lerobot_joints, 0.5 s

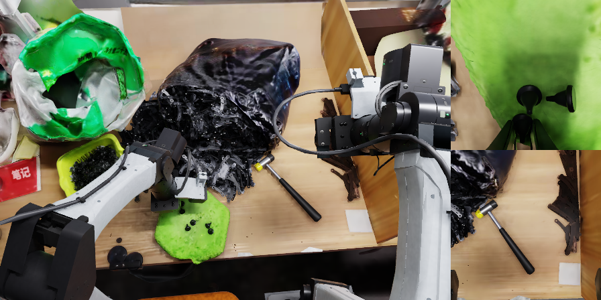R joints -13 78 99 -84 -6 -11, 278 -272 305, 46 -1 -89, -2 -100 0, 98. L joints -23 101 65 -55 0 65, 276 102 42, 0 1 -100, -100 -2 0, 14. Camera 15 -33 774, 48 -3 -88, -8 -100 -2
{"right_j1.pos": -13.5, "right_j2.pos": 77.8, "right_j3.pos": 98.8, "right_j4.pos": -83.8, "right_j5.pos": -5.6, "right_j6.pos": -11.2, "right_grip.pos": 100, "left_j1.pos": -23.1, "left_j2.pos": 100.6, "left_j3.pos": 64.8, "left_j4.pos": -54.7, "left_j5.pos": -0.1, "left_j6.pos": 65.5, "left_grip.pos": 14}

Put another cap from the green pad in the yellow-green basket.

{"right_j1.pos": -13.5, "right_j2.pos": 77.8, "right_j3.pos": 98.8, "right_j4.pos": -83.8, "right_j5.pos": -5.6, "right_j6.pos": -11.2, "right_grip.pos": 100, "left_j1.pos": -12.8, "left_j2.pos": 93.0, "left_j3.pos": 66.1, "left_j4.pos": -55.9, "left_j5.pos": -0.6, "left_j6.pos": 69.0, "left_grip.pos": 12}
